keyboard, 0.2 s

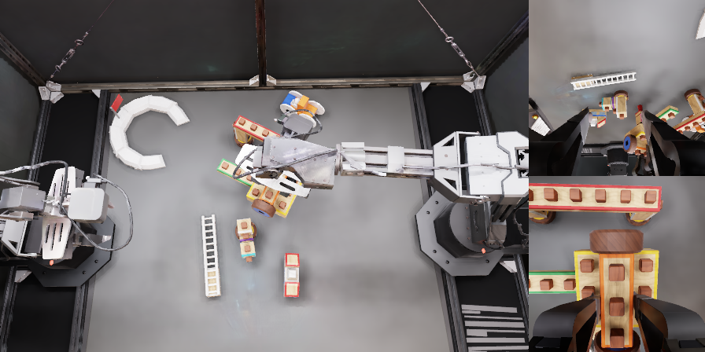R 18 760 233, 8 99 14, 89 -1 -45, 31. L -295 683 138, 44 90 1, -2 -1 100, 51. Camera 925, -1 95 31, 100 1 0

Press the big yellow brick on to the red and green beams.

R> d1 f4 e1 x31 L> r1
